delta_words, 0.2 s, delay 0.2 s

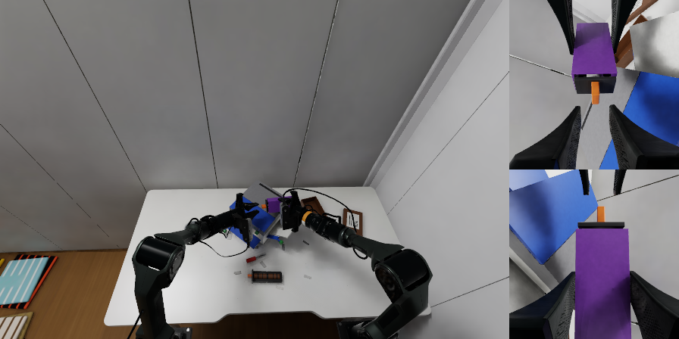R 122 782 510, -57 47 67, -9 -85 52, 50. L 21 785 500, 78 28 56, 8 84 -53, 27. Camera 985, 1 74 67, 100 -2 0

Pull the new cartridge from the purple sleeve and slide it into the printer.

R tipaway 0 close 11 L right 24 down 3 away 8 cw 1 open 1
